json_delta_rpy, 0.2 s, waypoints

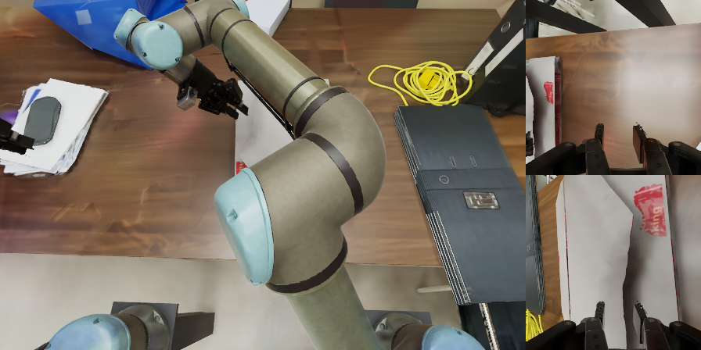R 554 89 147, -8 -65 -76, 5 76 -65, 33. L 376 529 253, 5 -57 -82, -7 82 -58, 34. Camera 79 1 750, 43 3 -90, 3 -100 -2

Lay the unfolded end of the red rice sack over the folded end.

{"right": {"position": {"x": -20.0, "y": -32.8, "z": 69.1}, "rotation": {"roll": 12.9, "pitch": -3.8, "yaw": 5.6}, "grip": 0.37}, "left": {"position": {"x": 0.1, "y": -0.1, "z": -0.1}}}
